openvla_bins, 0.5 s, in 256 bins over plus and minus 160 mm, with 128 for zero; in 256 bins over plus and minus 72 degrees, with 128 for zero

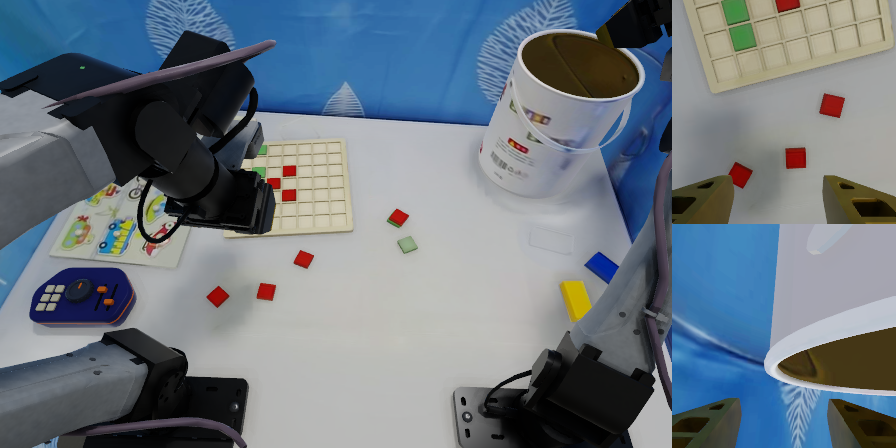R 395 -282 570, -45 -2 89, -71 61 -34, 43. L -121 -10 502, 12 28 95, 98 10 -16, 42. Camera 554, -1 -55 -83

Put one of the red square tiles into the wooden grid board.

117 123 96 141 136 104 122 136 190 173 122 126 132 115
